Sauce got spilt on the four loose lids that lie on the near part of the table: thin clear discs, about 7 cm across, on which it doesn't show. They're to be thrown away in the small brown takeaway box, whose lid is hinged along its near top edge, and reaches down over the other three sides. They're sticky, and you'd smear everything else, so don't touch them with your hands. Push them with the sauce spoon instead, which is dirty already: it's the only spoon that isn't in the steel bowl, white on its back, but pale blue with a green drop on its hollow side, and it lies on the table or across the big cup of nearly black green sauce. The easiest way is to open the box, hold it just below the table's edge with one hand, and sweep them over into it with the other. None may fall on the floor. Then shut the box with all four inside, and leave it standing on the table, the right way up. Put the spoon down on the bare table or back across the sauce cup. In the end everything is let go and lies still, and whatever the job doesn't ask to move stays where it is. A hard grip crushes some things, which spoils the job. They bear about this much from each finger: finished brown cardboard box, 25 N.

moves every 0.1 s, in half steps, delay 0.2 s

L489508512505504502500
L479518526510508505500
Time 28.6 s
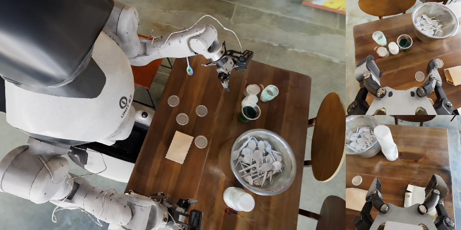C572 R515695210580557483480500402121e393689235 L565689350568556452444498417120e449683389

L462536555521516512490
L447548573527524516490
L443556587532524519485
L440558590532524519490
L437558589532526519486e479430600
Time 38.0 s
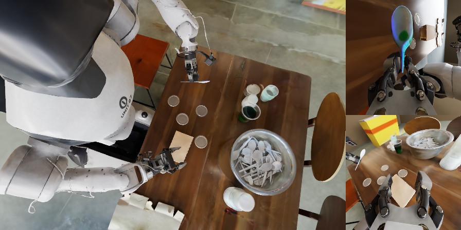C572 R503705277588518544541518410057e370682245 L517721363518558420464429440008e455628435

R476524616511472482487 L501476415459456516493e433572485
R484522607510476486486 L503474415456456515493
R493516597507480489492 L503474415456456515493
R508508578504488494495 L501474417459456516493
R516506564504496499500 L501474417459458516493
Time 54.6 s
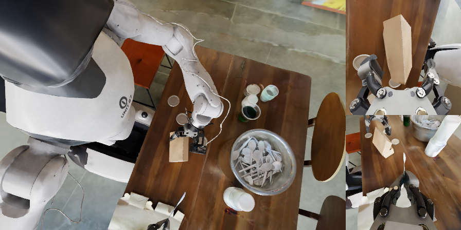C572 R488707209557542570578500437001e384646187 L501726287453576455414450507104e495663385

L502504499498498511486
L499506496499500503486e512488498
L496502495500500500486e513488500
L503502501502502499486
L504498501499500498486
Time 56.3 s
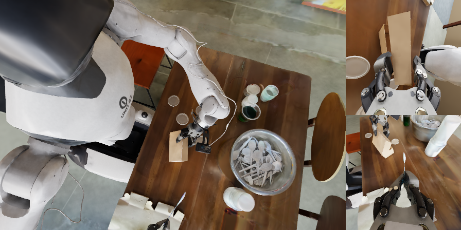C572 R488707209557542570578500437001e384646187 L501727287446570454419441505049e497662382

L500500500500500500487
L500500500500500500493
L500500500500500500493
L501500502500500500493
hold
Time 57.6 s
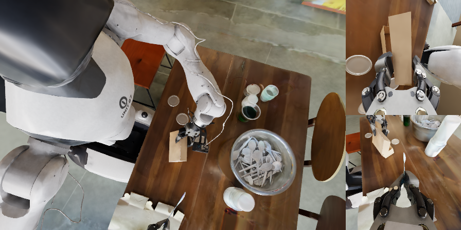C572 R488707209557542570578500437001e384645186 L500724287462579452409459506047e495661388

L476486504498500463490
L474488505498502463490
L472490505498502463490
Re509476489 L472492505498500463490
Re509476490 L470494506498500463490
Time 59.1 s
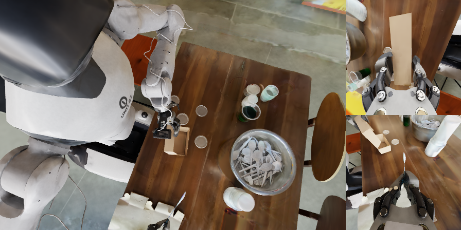C572 R487707209557542570578500437001e387638183 L492711297523582447407534512047e486654410

R500504532500496500500 L535494566500510500490
R500508551501494502500 L527494567501510497490
R502510569503494501500 L518496570501508496490
R503508577504494499500 L506498568501508496490
R501510578502494499500 L496500569501506496490
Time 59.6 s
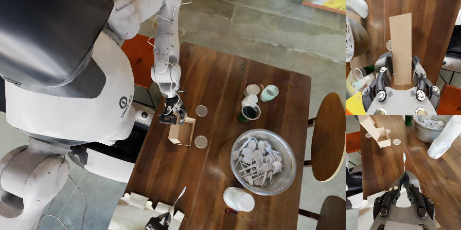C572 R489708218555543571579500439001e387640183 L497710312518581444409535521047e481637423

R500512580503494501500 L486500570499506496490
R502510580503492501500 L478502573501506496490
R500506551503494501500 L486504547
R503504552 L484504546501502497490
R503508564502496499500e513514502 L481498555498504494490
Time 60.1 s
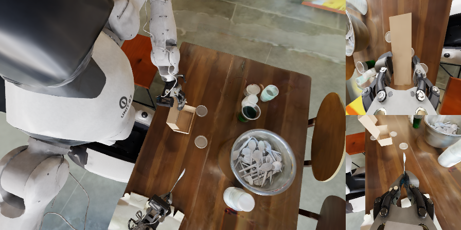C572 R490710235552542574582500443001e388645185 L495710328519580443412539526047e472617431

R501508582504492501500e518524504 L477504574502502495490
R500504551503494501500 L484502546
R501502552502494499500 L479504543503500497490
R504508566500494500500 L473500551499502492490
R503508583504492501500 L466508569501500496490
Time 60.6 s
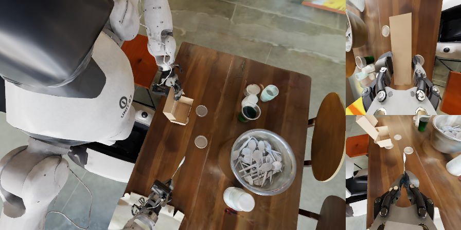C572 R491713247550542576584500445001e390650187 L492709340520577439415545528047e467604433

R501504552504494499500 L476506542
R500504551502496499500 L474510543501500497490e505472490
R502508567500494500500 L466508548497500492490e509470489
R499506585503492501500 L454516564501500496490
R502502554503494501500 L468512543
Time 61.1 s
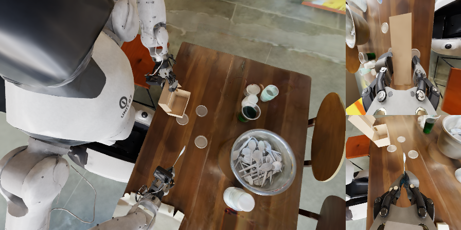C572 R492715263546542578586501449001e393658190 L485710353525574438418550528047e465595431

R500502555502494499500 L467512539502498499490
R502508567502494499500 L459508541498498494490
R499508583503492501500 L449512554499498496490
R499504553502494499500 L465510535
R499502553502492499500 L458508525
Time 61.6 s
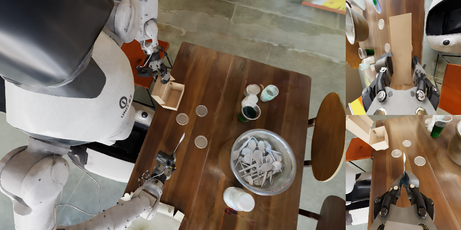C572 R493717278543541580588502452001e397666196 L475712364528572437421555527047e466592430

R502508567500492500500 L446502521
R501508582502492499500 L432506530500498500490
R497506554503494501500 L456504519
R497506554501494502500 L453504518
R502510567500492500500 L443502519
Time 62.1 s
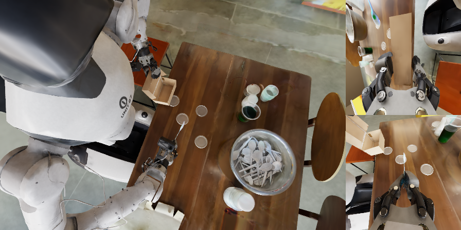C572 R494718291540540582589502455001e402674203 L463713370529572437421555526047e467594430

R499508585502490499500 L426504525
R497506554500494500500 L453504516501498502490
R497506552500494500500 L456510513500498500490
R499514566500492500500 L446516514499498496490
R497512571502490499500 L440518516
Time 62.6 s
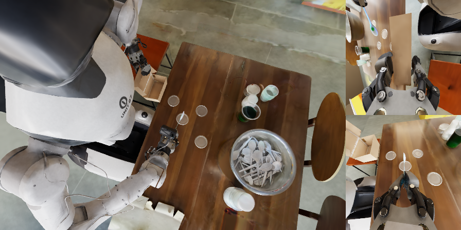C572 R495721306537540584591503459001e407680211 L450714374531571437422557526046e467603432

R497518558499494498500 L453536504499498496490
R497524554e517518537 L464556493497500491490
R493516542e512514528 L473544490496500493490
R494516538 L485546493496500493490
R497524539 L489562491497500491490
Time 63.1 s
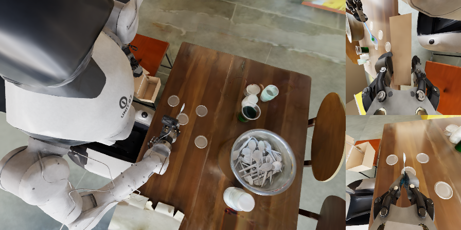C572 R496725318536540585592503460001e410685219 L441722374536568436425562524046e465618434

R493518536 L492550490497500492490
R491516524 L494546494496498493490
R493516517 L498550494496500493490
R493516517 L499548498500498494490
R493510515 L501532497
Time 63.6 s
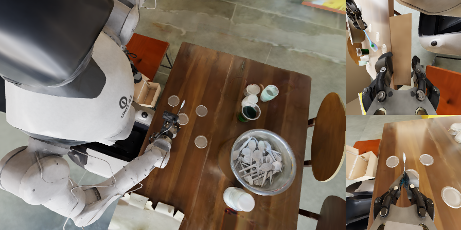C572 R497729323536540585592503460001e412687223 L440735372540564434430567522046e459631434

R493508511 L506524492498500494490
R492510509 L509522490497500491490
R492510509 L508518491497498492490
R492508509 L504516494499498496490
R494506508 L504512494499500496490
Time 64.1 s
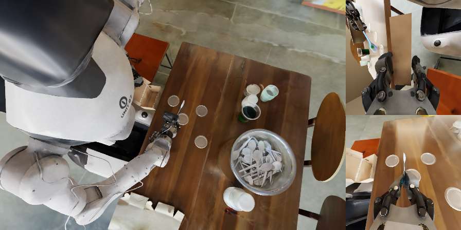C572 R497732323536540585592503460001e412687224 L441742371544561433433571521046e453637433

R494504508 L507510496
R492504507 L508508493499500496490
R492504507 L508508491498500494490
R494506506 L512508492497498492490e477508500
R494504508 L505504496
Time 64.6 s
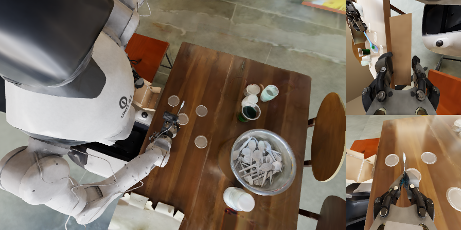C572 R497733324536540585591503460001e412687225 L442744369545558432436574521046e450640432

R492502509
R492502507
R492502507
R492502507
R497502503
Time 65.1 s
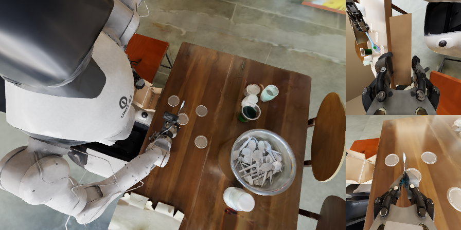C572 R496734324535539585592503461001e413687225 L443745369547557432437575520046e448640432

hold
hold
hold
hold
R485500501
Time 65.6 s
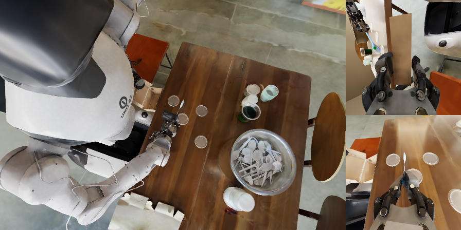C572 R496734325535540585592502461001e411687224 L443745369547557432437575520046e448640432

R473500503499500503500
R434500518
R405500530
R395500540501488502500
R406496541501482502500
R433494533502474499500
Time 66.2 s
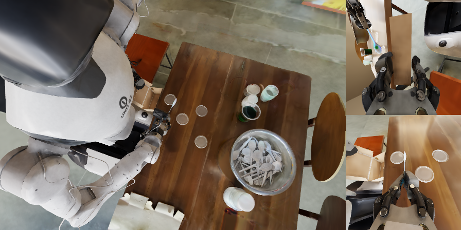C572 R478735330531542586594503465001e407686222 L443745369547557432437575520046e447640432

R447496531502464499500
R467500528499464498500
R471498531499464498500
R486478522502476499500
R505456513502488499500
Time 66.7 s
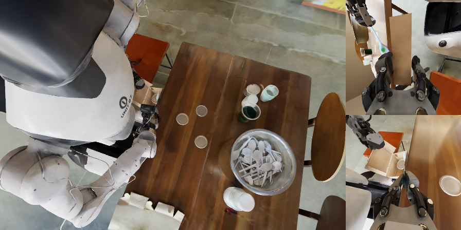C572 R465735337505542591600503493001e409686222 L443745369547557432437575520046e447640432

R528456484499510498500
R550460460497530499500
R554478435492542503500
R558482427493548504500
R558486423495550504500
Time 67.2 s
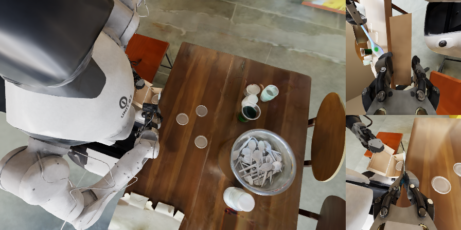C572 R473728330518545587597503478001e408685220 L443745369547557432437575520046e447640432

R558486421494552502500
R558488421492552503500
R556488424492550503500
R553494433494540502500
R550502441497530503500
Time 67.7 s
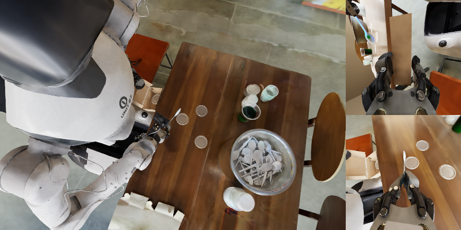C572 R490726308555552566576503435001e397683216 L443745369547557432437575520046e447640432

R538510457500516500500
R526516472
R514510487
R508500493
R503496501
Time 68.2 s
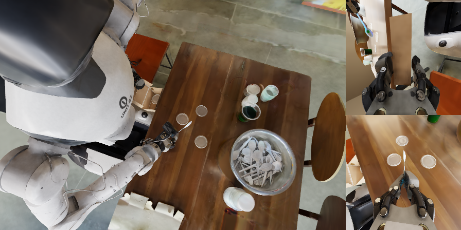C572 R497729299562553557566502425001e395683216 L443745369547557432437575520046e447640432

R503496501
R503496501
R503496501
R503496501
R503496501
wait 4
R496504499499502503500
R491506499497504503500
R484510503496506506500
R478512510496506506500
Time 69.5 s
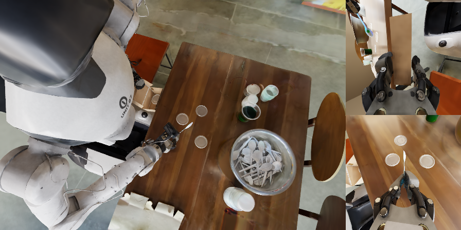C572 R498729298563554556565502424001e395683216 L443745369547557432437575520046e447640432

R469508527503502508500
R461504541508500510500
R460504545517500518500
R462504545525500525500
R466504543524496528500
